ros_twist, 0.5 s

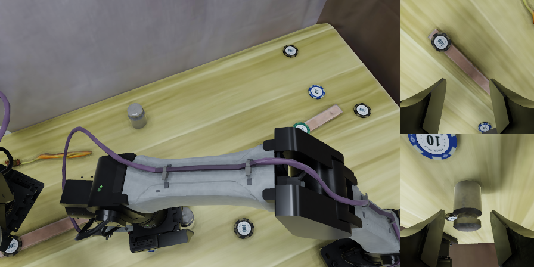R 192 54 46, -5 -18 -98, 96 -26 0, 62. L 298 318 122, 34 35 -87, 71 -70 -1, 60. Camera 56 80 702, 40 -18 -90, -41 -91 0

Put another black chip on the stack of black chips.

right_twist: {linear: {x: 0.009, y: -0.065, z: 0.086}, angular: {x: 0.18, y: -0.07, z: -0.18}}
right_gripper: {position: 0.062}
left_twist: {linear: {x: -0.001, y: -0.028, z: 0.019}, angular: {x: 0.00, y: 0.00, z: -0.16}}
left_gripper: {position: 0.060}
